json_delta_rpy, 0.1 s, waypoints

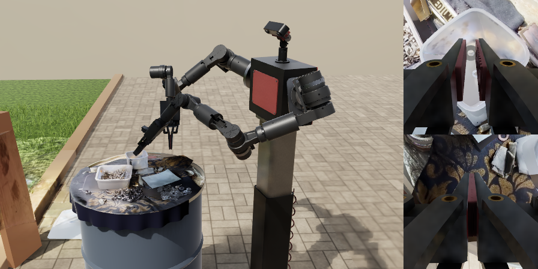R 441 -120 100, 11 33 -94, 95 -33 0, 0. L 603 -114 97, 46 -45 -77, -69 -73 1, 9. Camera 937 1676 838, -32 -88 -34, -94 34 0

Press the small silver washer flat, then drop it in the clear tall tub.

{"right": {"position": {"x": -0.3, "y": -0.6, "z": -0.6}, "rotation": {"roll": 0.2, "pitch": -0.1, "yaw": 0.1}}, "left": {"position": {"x": 1.9, "y": -1.3, "z": -4.3}, "rotation": {"roll": 0.1, "pitch": -0.1, "yaw": -0.1}, "grip": 0.07}}
